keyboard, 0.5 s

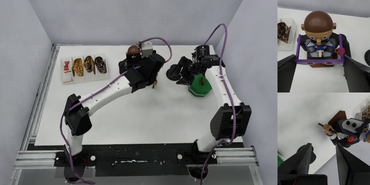R 207 763 529, -45 80 41, -77 -57 28, 53. L 17 681 572, -19 26 95, 98 0 20, 81. Camera 962, 2 87 50, 100 -3 0

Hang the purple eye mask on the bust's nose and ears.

R> x1 L> x40
